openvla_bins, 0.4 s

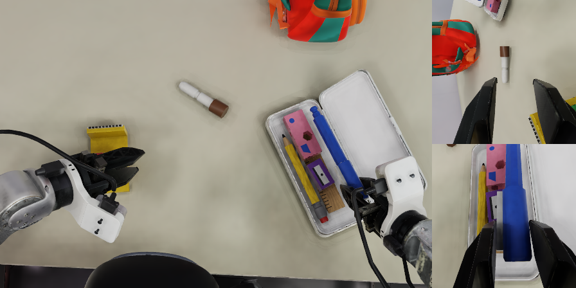R 194 62 868, -43 -46 78, 90 -29 32, 25. L -111 28 835, 74 -23 63, -33 69 64, 29. Camera 913, 0 -28 -96

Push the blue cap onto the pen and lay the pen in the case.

128 128 128 128 128 128 0 128 128 128 128 128 128 91
